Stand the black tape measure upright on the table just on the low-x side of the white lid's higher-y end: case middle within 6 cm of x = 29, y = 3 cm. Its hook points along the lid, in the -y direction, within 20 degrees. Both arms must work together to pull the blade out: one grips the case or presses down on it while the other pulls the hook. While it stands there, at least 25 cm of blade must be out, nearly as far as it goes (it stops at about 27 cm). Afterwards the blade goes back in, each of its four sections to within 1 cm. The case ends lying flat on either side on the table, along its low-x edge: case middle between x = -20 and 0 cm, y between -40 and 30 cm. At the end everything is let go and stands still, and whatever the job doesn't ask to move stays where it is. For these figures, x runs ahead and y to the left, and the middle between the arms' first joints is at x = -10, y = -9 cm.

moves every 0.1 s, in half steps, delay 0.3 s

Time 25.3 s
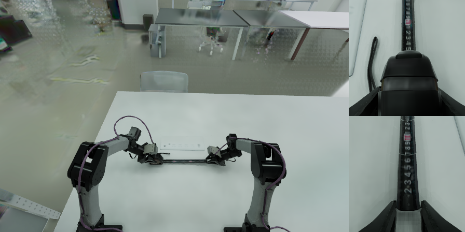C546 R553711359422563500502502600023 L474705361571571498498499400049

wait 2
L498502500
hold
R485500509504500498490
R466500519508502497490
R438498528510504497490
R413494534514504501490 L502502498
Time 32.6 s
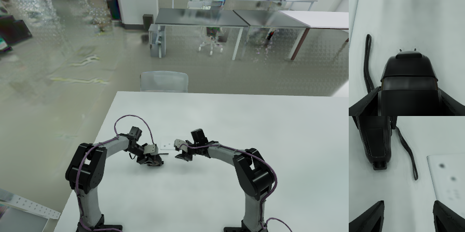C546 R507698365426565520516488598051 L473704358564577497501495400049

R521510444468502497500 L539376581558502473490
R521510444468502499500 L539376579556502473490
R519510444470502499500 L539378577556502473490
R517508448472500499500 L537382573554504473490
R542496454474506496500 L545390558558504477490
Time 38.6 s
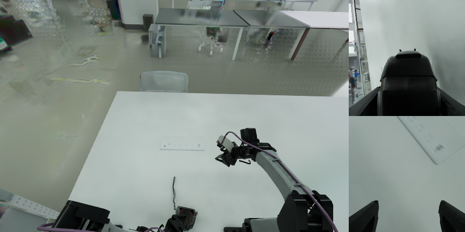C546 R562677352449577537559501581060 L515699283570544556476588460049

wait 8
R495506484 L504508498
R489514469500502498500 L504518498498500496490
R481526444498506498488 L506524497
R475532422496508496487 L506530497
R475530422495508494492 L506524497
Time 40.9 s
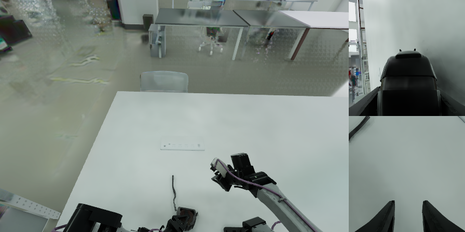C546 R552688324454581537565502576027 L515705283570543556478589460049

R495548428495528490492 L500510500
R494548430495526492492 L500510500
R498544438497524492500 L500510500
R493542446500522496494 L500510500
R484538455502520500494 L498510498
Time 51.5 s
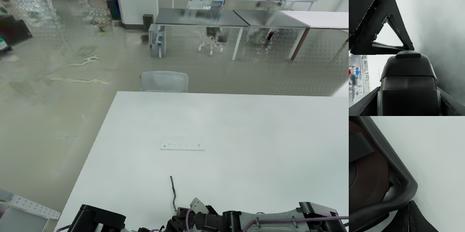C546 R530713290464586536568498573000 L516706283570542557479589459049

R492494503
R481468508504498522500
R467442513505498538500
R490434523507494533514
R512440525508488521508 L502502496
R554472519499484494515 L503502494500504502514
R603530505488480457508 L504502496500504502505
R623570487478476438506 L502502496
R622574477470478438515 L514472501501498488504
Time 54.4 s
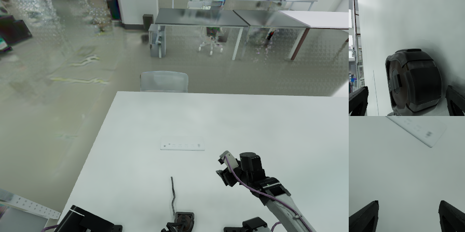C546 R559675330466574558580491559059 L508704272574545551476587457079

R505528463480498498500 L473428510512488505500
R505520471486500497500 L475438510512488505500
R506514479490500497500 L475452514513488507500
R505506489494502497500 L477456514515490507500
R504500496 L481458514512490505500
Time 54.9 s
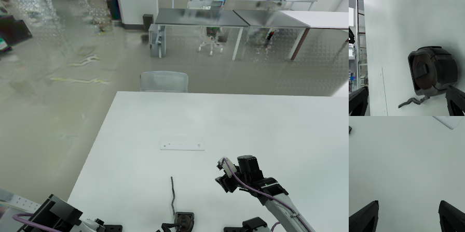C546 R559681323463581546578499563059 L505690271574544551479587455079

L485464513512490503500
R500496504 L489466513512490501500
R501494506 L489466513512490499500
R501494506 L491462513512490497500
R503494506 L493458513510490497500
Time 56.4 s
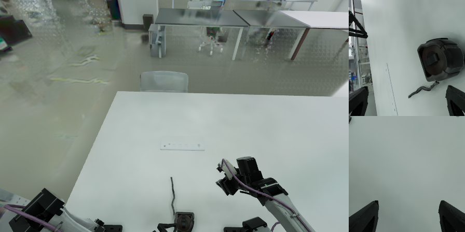C546 R559682322465583544578500562059 L501682270571547552474587457079

L499490506506496497500
L498496502
hold
hold
hold
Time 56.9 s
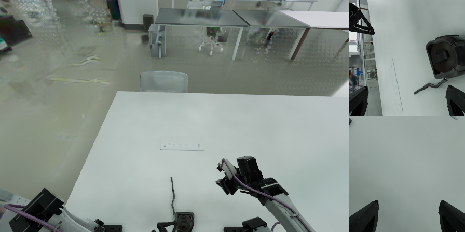C546 R559682322465582544578500562059 L501679271570543557477589460079

hold
hold
hold
hold
hold
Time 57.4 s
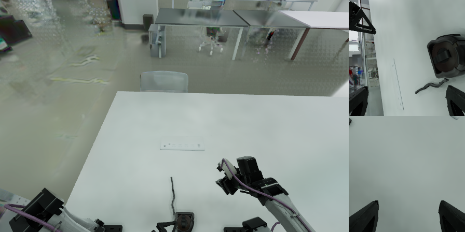C546 R559682322465582544578500562059 L501679271570543557478589460079

hold
hold
hold
hold
hold
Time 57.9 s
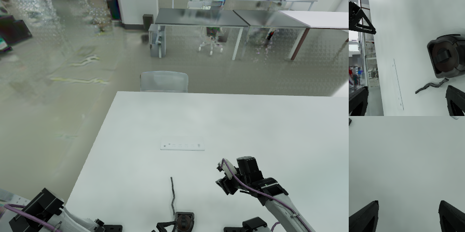C546 R559682322465582544578500562059 L501679271570543557478589460079

hold
hold
hold
hold
hold
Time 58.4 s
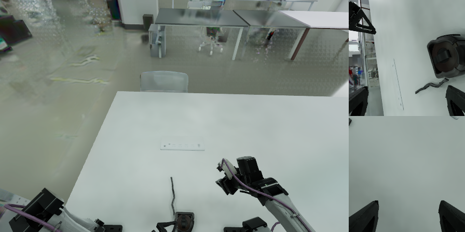C546 R559682322465582544578500562059 L501679271570543557478589460079

done
